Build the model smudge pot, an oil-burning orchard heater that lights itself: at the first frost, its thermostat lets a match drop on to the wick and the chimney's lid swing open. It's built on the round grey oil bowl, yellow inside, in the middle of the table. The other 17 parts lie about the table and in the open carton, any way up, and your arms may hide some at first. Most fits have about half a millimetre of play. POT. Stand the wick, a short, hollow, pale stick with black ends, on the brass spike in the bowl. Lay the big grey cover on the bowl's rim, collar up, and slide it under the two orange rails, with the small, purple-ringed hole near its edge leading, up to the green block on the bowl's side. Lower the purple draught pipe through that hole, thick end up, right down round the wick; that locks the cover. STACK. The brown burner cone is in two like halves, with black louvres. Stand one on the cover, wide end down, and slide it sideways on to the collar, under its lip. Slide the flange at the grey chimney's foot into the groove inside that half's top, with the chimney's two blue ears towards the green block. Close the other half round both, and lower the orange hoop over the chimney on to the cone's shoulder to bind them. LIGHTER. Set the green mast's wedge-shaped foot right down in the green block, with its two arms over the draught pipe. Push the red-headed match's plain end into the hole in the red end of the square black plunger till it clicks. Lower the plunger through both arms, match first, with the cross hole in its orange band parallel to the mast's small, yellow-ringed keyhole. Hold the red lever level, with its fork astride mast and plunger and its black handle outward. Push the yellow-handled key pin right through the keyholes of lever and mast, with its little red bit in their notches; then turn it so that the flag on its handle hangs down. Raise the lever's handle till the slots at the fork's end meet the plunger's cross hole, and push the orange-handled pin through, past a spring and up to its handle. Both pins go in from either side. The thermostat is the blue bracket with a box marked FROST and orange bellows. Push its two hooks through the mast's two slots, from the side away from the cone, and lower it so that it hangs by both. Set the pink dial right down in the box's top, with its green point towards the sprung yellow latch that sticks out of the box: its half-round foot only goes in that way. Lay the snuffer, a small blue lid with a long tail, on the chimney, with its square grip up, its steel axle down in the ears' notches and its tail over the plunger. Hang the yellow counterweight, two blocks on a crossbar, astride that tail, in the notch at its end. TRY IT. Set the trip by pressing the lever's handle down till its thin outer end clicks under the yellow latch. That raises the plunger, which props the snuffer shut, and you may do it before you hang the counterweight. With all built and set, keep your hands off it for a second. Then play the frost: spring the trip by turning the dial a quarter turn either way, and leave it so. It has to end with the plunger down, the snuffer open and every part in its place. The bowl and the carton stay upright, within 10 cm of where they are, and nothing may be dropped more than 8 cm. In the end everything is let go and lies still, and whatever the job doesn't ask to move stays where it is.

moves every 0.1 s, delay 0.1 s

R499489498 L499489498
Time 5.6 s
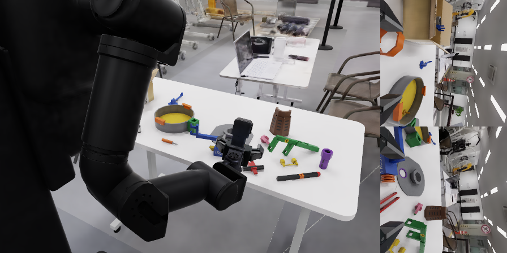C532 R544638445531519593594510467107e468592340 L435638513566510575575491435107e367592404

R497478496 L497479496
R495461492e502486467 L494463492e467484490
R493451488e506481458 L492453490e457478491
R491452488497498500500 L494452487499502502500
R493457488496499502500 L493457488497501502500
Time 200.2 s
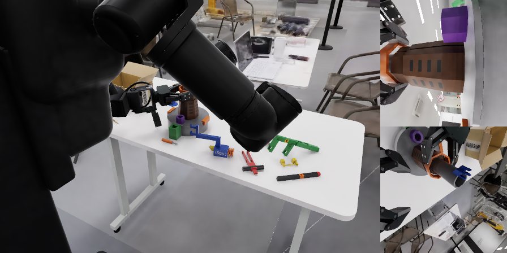C532 R519610493509555583578445528068e535575368 L503620509596491526474500596071e396571489

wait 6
L500499501501500499490
L499499502501500498490
L500502500
L500504498
L501504498
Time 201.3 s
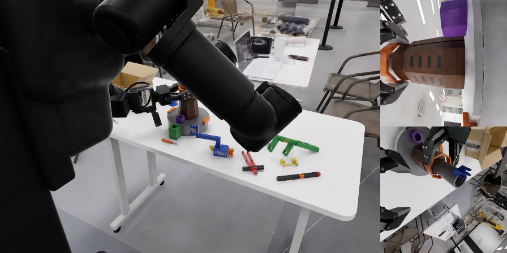C532 R519610493509555583578445528068e535575368 L502620510596489526474499596071e397572488

L501504499
L500505500
L500505499
L500506499
L500506500
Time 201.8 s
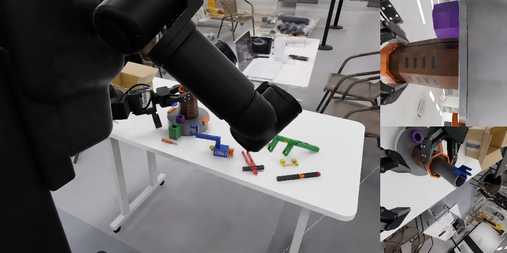C532 R519610493509555583578445528068e535575368 L503622510596489526474499597071e397574487

L500504500
hold
hold
hold
L501503500
L500506500500499499490
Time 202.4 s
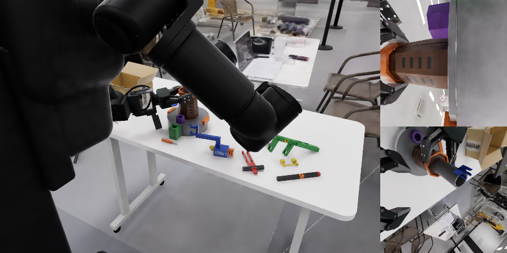C532 R519610493509555583578445528068e535575368 L503623510596489526474499597071e398575485

L500506500
L500506500
L500505500
L499504500
L500503500
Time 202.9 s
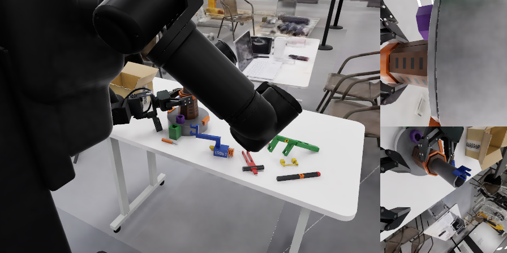C532 R519610493509555583578445528068e535575368 L503625510596488527473499596071e399577483

hold
hold
L499502500
L499502500
L499502500
L499502500
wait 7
L499502500499500500514
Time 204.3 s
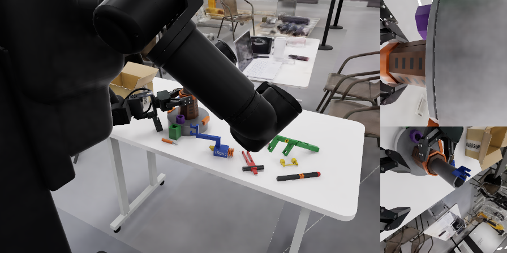C532 R519610493509555583578445528068e535575368 L503625510596487527473499596071e399578482

L499502500499500500509
L500502500500500500507
L500502499
L500502499
L500500500500500500500
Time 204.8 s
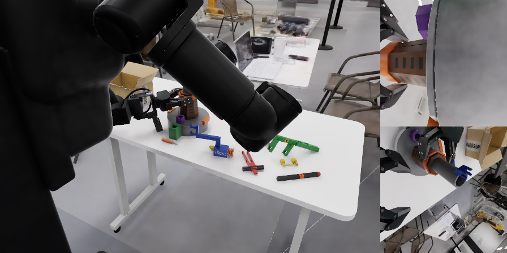C532 R519610493509555583578445528068e535575368 L502625510595487527473500596079e399578482

hold
hold
hold
hold
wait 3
R505502497501504502462 L496498498
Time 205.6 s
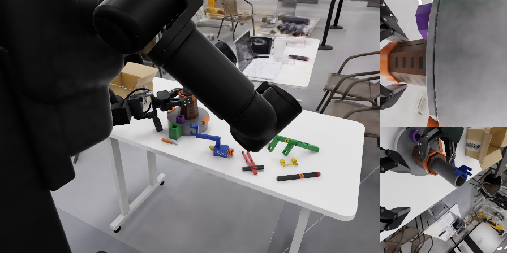C532 R520610493510555583579445527063e534577367 L502625510595488528472500596079e398577484

R510503494501507503462 L491495497
R515508489501512506473 L482491497
R518508488501516507491 L477488496
R520511486501518508500 L471492494499499501500
R519509487501518508500 L467495492498499503500
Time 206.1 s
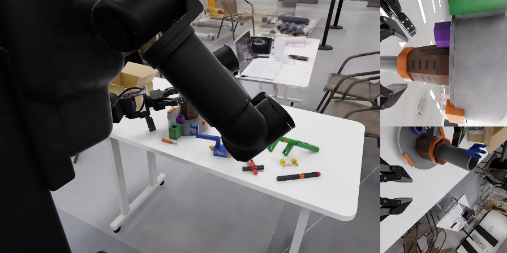C532 R528612488524554580587451508031e529581364 L493623507595489528472500596079e392573488

R511507491500511506500 L479498496
R509506493501509505500 L480499496499498503500
R513506491501511505500 L474501491498497504500
R512509490500511505500 L471502491497497504500
R513508491501512505500 L471502491496497505500
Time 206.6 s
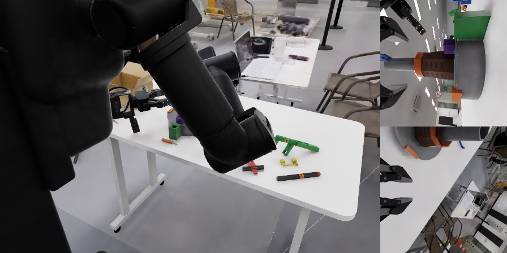C532 R536615483535556575590459489031e520587362 L479624502595497531469502595079e381567492

R514508490501513506500 L469502489496497506500
R514508490501512506500 L469503490497497505500
R517509489501514507500 L473502492497497504500
R520511487501517508500 L476502493497497504500
R521511486501518508500 L486500496498498502500
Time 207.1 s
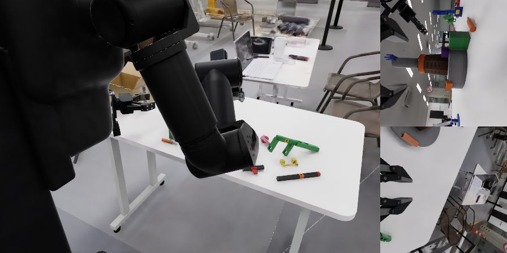C532 R545618478547558566588468465031e511592364 L465626496593508535465504593079e371562493

R521511485501518508500 L496499500
R521511485501518508500 L501498502
R521512485501518508500 L501498502
R521512486502518509500 L501498502
R521511486502518509500 L501498502
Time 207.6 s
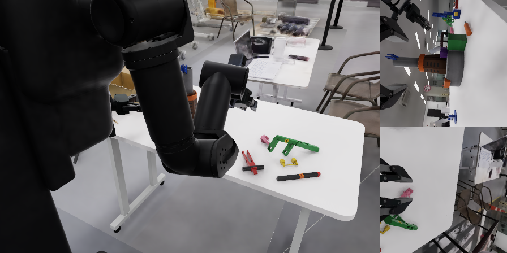C532 R556622471558563551576480438031e499596369 L464626496593508535464504593079e369561493

R521511486501518508500e492501513 L501498502
R521510487502518508500e498499513 L501499502
R524509486502518507500
R523509487502519508500
R521509488502518508500
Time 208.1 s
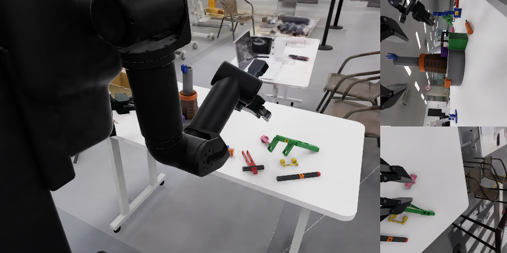C532 R568628462563571533554490417031e495596376 L464626497593508536464505593079e369561493

R521508488502518508500e506497513
R522509487501518508500e512496510
R522508488501516506500
R515505492501510504500
R509506496501507503500
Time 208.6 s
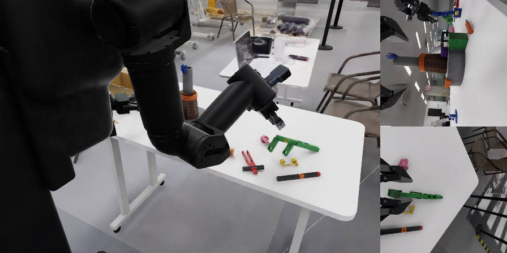C532 R578631456561577517530497405031e497595382 L464626497593508536464505593079e369561493

R510508497501507503500e514497497
R509508498501506503500e516497495
R510507495499504501500
R505505498500503501500
R504505499
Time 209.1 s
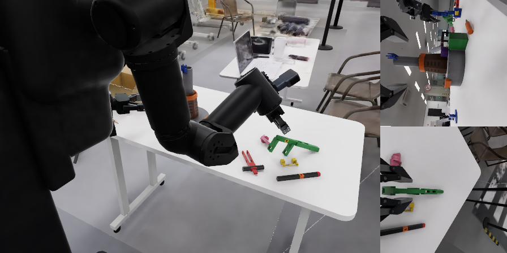C532 R582634455560579513522499402031e502594382 L464626497593508536464505593079e369561493

R505505500e516497491
R505506500500501501500e519496489
R506507497
R503505500
R501502500
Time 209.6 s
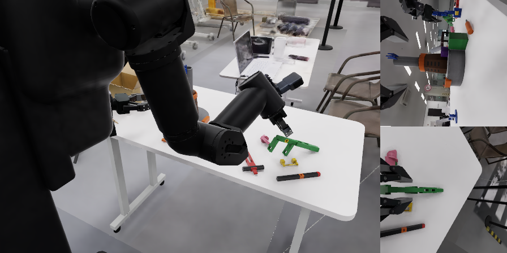C532 R584637455559580512520500402031e506593379 L464626497593508536464505593079e369561493

Re507498496
Re507498496
R500502499
R498502499
hold
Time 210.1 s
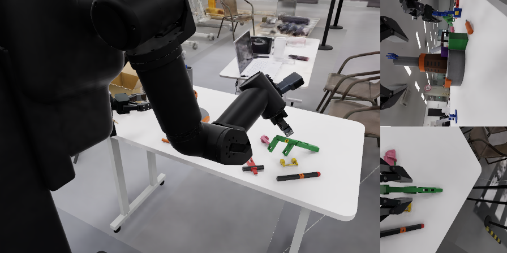C532 R584637455559579512520500402031e508592379 L464626497593508536464505593079e369561493

hold
hold
hold
hold
hold
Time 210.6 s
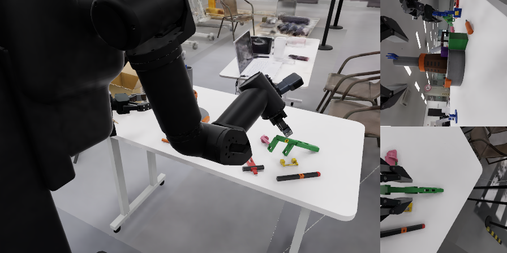C532 R584637455559580512520500402031e508592379 L464626497593508536464505593079e369561493

hold
R504505501499501500500
R507511502
R511515503
R513516503e517493499
R512514502e518493497
R511511501
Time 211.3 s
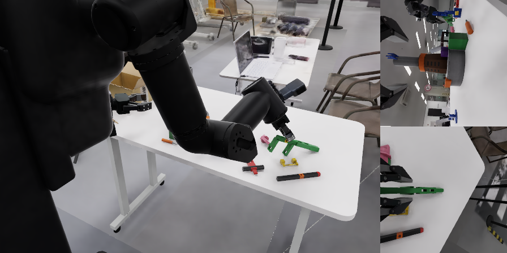C532 R589644456559580511519499402031e512590380 L464626497593508536464505593079e369561493

R507508502
R505506501
R504503501
R503502501e508496497
R502500501500500499469e508497497
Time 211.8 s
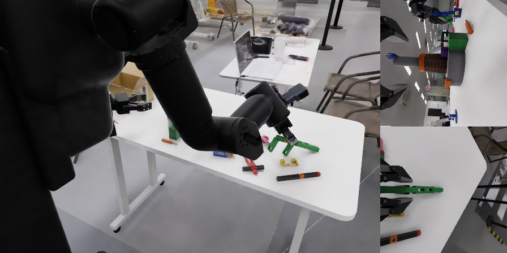C532 R590647457559580511519500402031e515589380 L464626497593508536464505593079e369561493

R502500499499500499469
R500500500500500500481
R500500500500500500489
R500501500500500500489
R500500500500500500489
R500497500
R500493500
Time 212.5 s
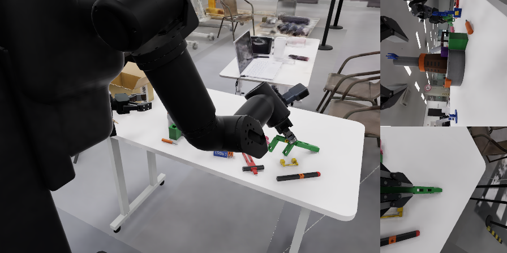C532 R591646456560580511519499402012e516588379 L464626497593508536464505593079e369561493

R501485500
R502478500
R502484501
R502494501
Re504498497
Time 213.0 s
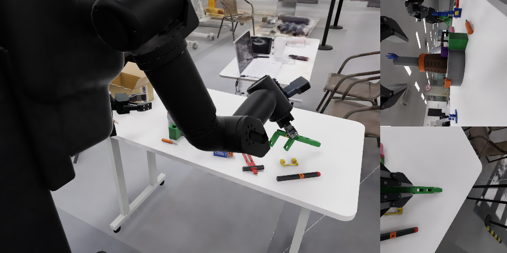C532 R591641456560580511519499402012e517588378 L464626497593508536464505593079e369561493

Re504498497
R501498500
R501498501
R500498501
hold
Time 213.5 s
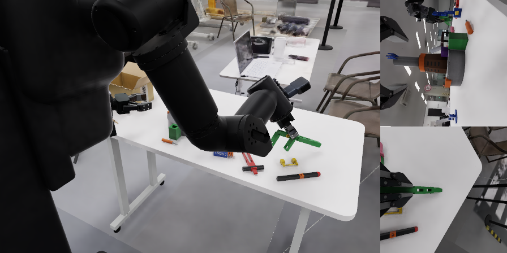C532 R591641456560579511519499402012e518588378 L464626497593508536464505593079e369561493

hold
hold
hold
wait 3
R496493506501497498490
R491486513503494496490
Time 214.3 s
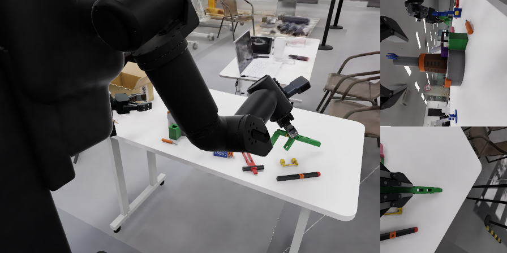C532 R590639457560579512520499402012e517588377 L464626497593508536464505593079e369561493

R483477523506489492490
R478472528507487490490
R474469531507486489490
R475468532507485489490
R475467532507485489490
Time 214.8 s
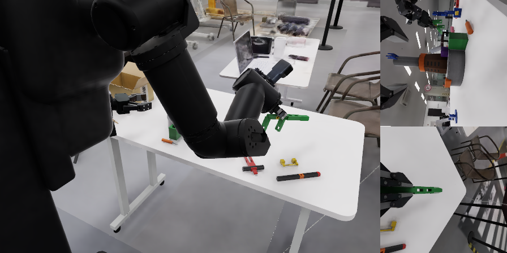C532 R580625472567565535542506409012e516589373 L464626497593508536464505593079e369561493

R476467531507486489490
R475467532508485489490
R474467532508485489490
R475467531507486489490
R475466532508486489490
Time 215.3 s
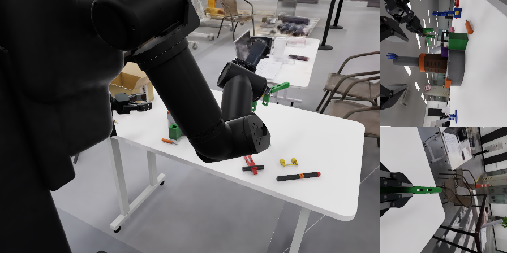C532 R566606490565543562567506426012e519588372 L464626497593508536464505593079e369561493

R476464533508485489490
R476465533508485489490
R476464532508486489490
R475465532508486489490
R476464533508486489490
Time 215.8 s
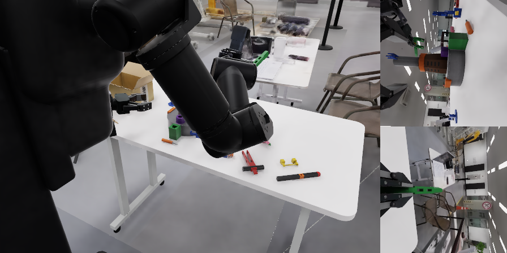C532 R555591505554524581583502445012e522585375 L464626497593508536464505593079e369561493

R477465532508486489490
R477465532508486488490
R477465532507486488490
R476467530507486489490
R474467528507486489490e501494520
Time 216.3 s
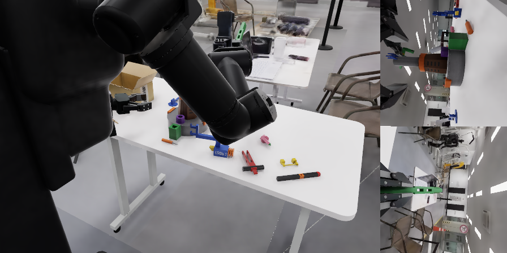C532 R541572522531501595595488470012e526581383 L464626497593508536464505593079e369561493

R470476519504487487490e501495513
R467481511503488487490
R479490504501493492490
R479493499500493491490
R471494496499491487490
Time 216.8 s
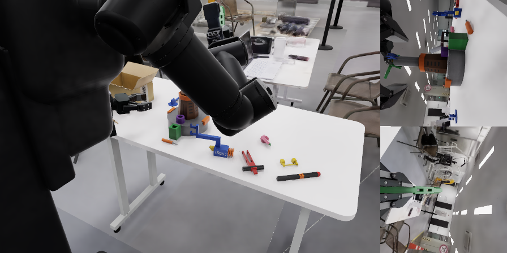C532 R529566525515495599595472484012e528578386 L464626497593508536464505593079e369561493

R477495497500493490490
R476494496500493490490
R470494495499491487490
R476495497499493491490
R477495497499493490490
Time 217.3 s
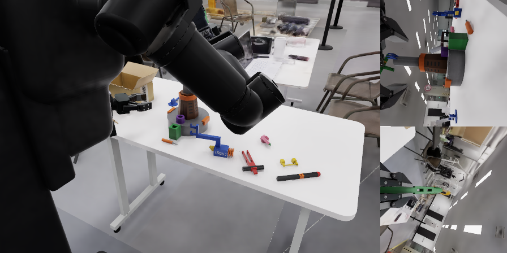C532 R515563523500495600589455498012e532575384 L464626497593508536464505593079e369561493

R470495495499491487490
R477494496500493491490
R477494496500493490490
R471494495499491486490
R476494497500493490490
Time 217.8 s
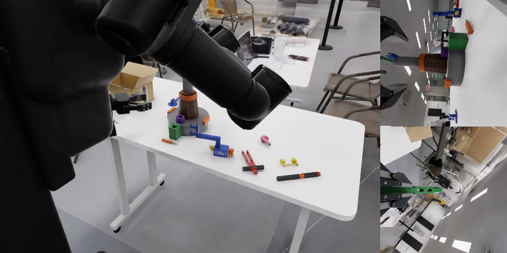C532 R501562521484499599577438512012e535572385 L464626497593508536464505593079e369561493

R480494497500494491490e501497504
R477496497499493490490e501497504
R476494497500493491490
R486495499501496495490
R489496499500497496490
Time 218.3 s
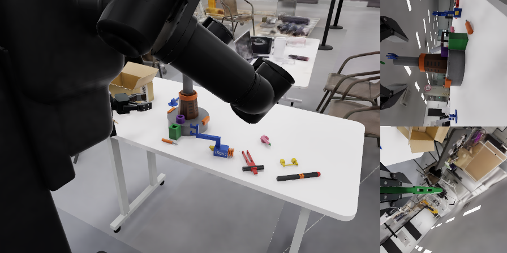C532 R491560519474503596566428520012e537569387 L464626497593508536464505593079e369561493

R488497498500496495490
R488495498500496495490
R491497499500497495490
R493497500500498496490
R493498500500498497490
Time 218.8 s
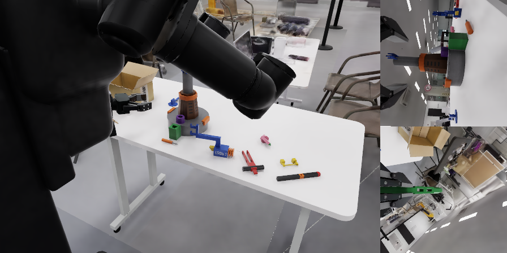C532 R486560519469505595560423524012e538568388 L464626497593508536464505593079e369561493

R493497499500498497490
R492497499500498497490
R495497500501499497490
R498498501
R499498501
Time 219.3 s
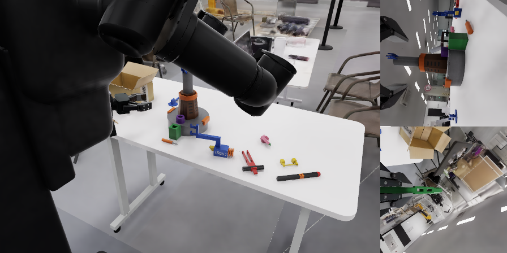C532 R483559518467507594556421525012e538567389 L464626497593508536464505593079e369561493

R500498501
R500498501
R500498501
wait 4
R485498497499495494490
R470496494499491488490
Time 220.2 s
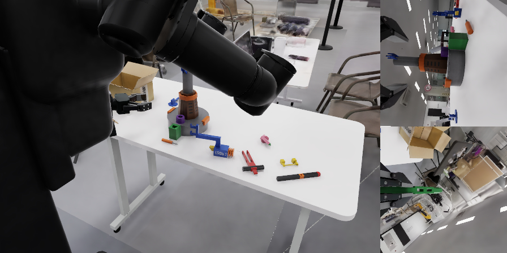C532 R482559518465509593552419527012e538565390 L464626497593508536464505593079e369561493

R474494495500492491490
R474495495500492491490
R469496494499490487490
R474495495499493491490
R475494496500493490490
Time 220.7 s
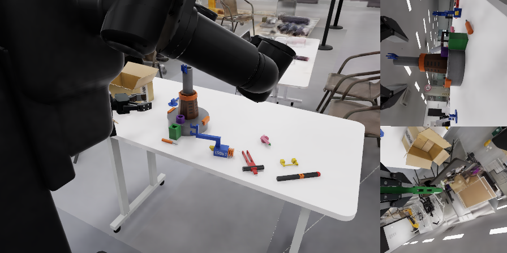C532 R468556516454517587532412534012e539560396 L464626497593508536464505593079e369561493

R469497494499490487490
R474495495500492491490
R474494495500492491490
R469497494499491487490
R475495496500493490490
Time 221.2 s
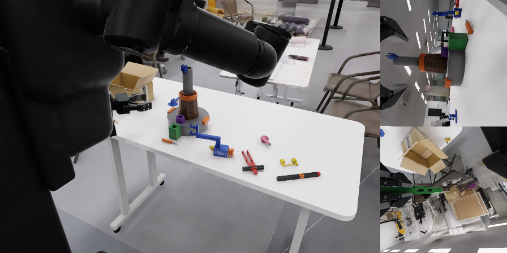C532 R454555513447529579508408539012e538554404 L464626497593508536464505593079e369561493

R475495495500492490490e493490516
R470497494499490487490e491486521
R476496496499493492490
R486499495499495490490
R489504492498494485490
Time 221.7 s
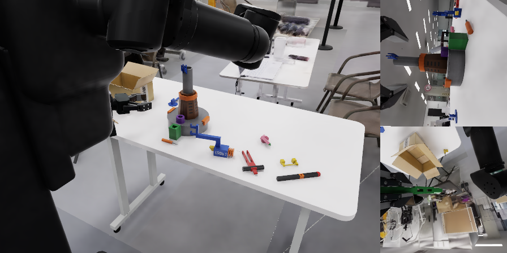C532 R443554511443541572487410541012e536546412 L464626497593508536464505593079e369561493

R498507489497494482490
R512512488496496482490
R523516487496497481490
R526518486496498481490
R527518486496499481490
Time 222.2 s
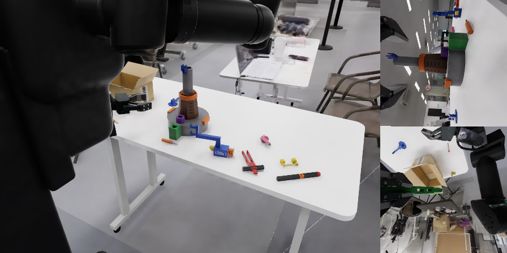C532 R448561504455562564456422545012e538536414 L464626497593508536464505593079e369561493

R526518486495498481490
R526517486495498481490
R528517486495498481490e505489496
R527518485495498481490e504491496
R526518486495499482490
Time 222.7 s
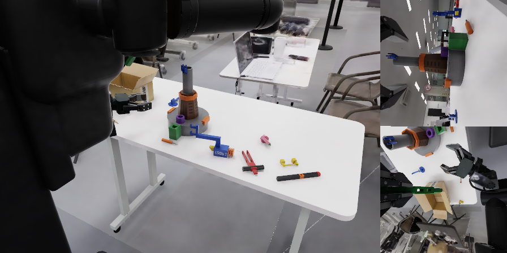C532 R463571496480581555430449549012e541527412 L464626497593508536464505593079e369561493

R526518486496498481490
R527518486496498481490
R527518485495499481490
R527518485495499481490
R525519485495498482490
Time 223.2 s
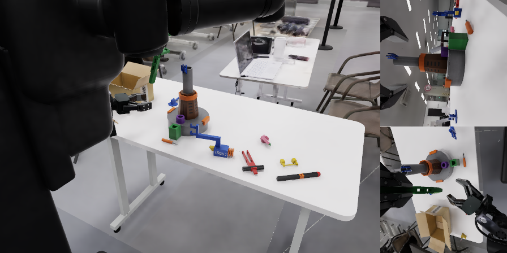C532 R475579490505587549417476550012e541522412 L464626497593508536464505593079e369561493

R524520485494498482490
R520526488495498485490
R515532491497498489490e498513503
R510524493498500494490e499514501
R503528494498500498490
